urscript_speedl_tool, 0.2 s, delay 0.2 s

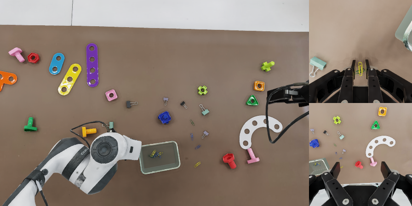R 372 537 86, -1 100 -2, 100 1 -8, 88. L -116 869 -40, -1 100 0, 54 1 -84, 23. Camera 883, 3 99 15, 100 -3 0

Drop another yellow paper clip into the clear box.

speedl(in_tool([0.000, 0.000, 0.000, 0.00, 0.00, 0.00]), a=5) # right
rq_move(0) # right
speedl(in_tool([0.002, 0.000, -0.001, 0.00, 0.00, 0.00]), a=5) # left
rq_move(190) # left
